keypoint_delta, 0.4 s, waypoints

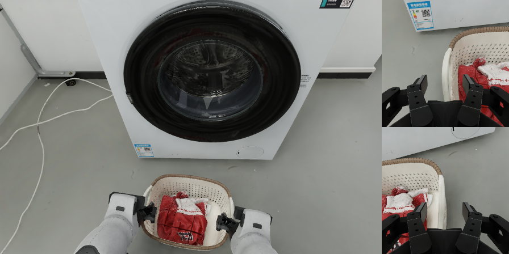R 123 761 228, -5 79 62, 97 19 -16, 55. L -174 761 277, 10 76 64, 99 1 -16, 55. Camera 934, -1 79 62, 100 2 0

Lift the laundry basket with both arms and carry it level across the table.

R495505507544505499467488512 L499503505462496512540497499
